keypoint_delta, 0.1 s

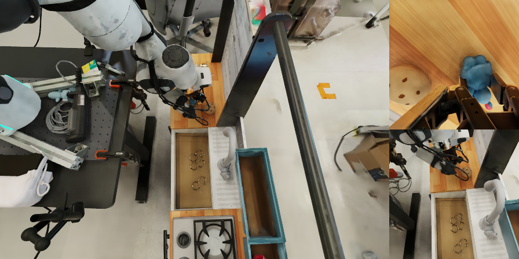R -3 723 407, 14 97 19, -79 0 61, 36. Camera 849, 0 94 33, 100 0 0

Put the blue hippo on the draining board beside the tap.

R498494499472500522529500478
